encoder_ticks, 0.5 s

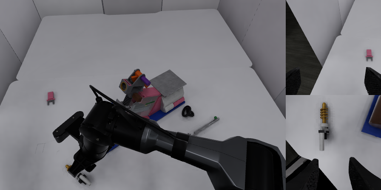R joints 61 125 -116 -1 68 13, 225 157 175, 10 29 -95, 78 -62 -10, 38. L joints 16 56 -47 20 24 -13, 308 427 317, 77 39 -50, 34 -92 -20, 79. Camera 7 37 688, 63 -5 -77, -8 -100 0
2740,3473,728,2041,2823,2193,38,2231,2688,1512,2277,2319,1905,79

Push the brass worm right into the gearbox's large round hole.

2802,3554,709,1983,2812,2272,39,2314,2579,1518,2143,2517,1988,80
